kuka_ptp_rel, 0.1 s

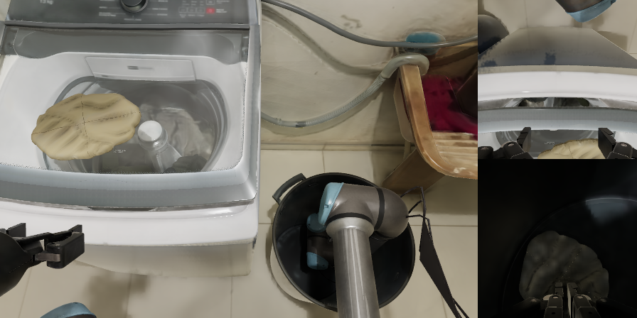R joints 83 17 82 -184 -105 -65, 422 -286 49, -12 -25 -96, -86 51 -3, 9. L joints 48 -148 114 -78 -71 -37, 260 358 1076, 48 0 -88, 1 100 1, 78. Camera 158 79 1575, 41 0 -91, 2 -100 0

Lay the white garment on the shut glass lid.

R: PTP_REL {A1 0.00, A2 -0.78, A3 0.98, A4 -0.18, A5 0.00, A6 0.00}
R: GRIP(0.5)
L: GRIP(78.5)
